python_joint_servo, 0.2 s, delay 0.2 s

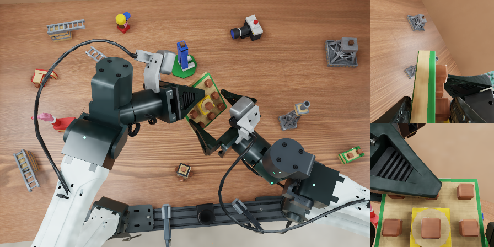R joints 61 44 36 6 20 4, 205 -10 319, 76 65 -3, 64 -76 -6, 95. L joints -22 61 63 -31 45 -30, 236 21 336, 33 -87 -36, -50 -48 72, 27. Camera -4 50 883, 31 -1 -95, -7 -100 -1
right.servo_j([1.070, 0.776, 0.620, 0.103, 0.355, 0.064])
right.gripper.move(0.095)
left.servo_j([-0.388, 1.060, 1.091, -0.534, 0.783, -0.526])
left.gripper.move(0.027)

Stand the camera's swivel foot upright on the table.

right.servo_j([1.076, 0.775, 0.622, 0.119, 0.365, 0.061])
left.gripper.move(0.011)
